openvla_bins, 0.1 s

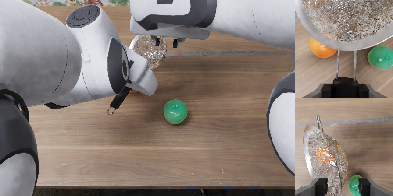R 51 -149 769, -11 55 83, 99 6 9, 39. L -54 -35 786, 24 43 87, 84 35 -40, 29. Camera 796, 0 -53 -85

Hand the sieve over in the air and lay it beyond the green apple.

128 128 128 128 128 128 127 128 128 128 128 128 128 74
